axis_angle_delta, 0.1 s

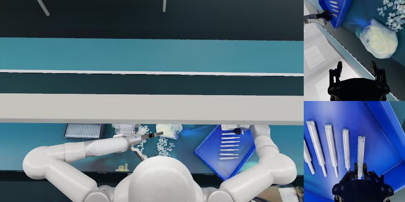R 424 -569 36, 15 1 -99, 99 4 15, 11. L 335 -5 228, 34 -77 -54, 13 61 -79, 68. Camera 67 26 1244, 43 0 -90, 1 -100 0

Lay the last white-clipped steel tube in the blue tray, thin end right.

right position: -0.1 0.0 -0.9; rotation: -0.54 0.65 0.53 0.9; gripper: 0.0
left position: 0.1 0.0 0.1; rotation: 0.47 -0.88 -0.03 0.2; gripper: 6.9
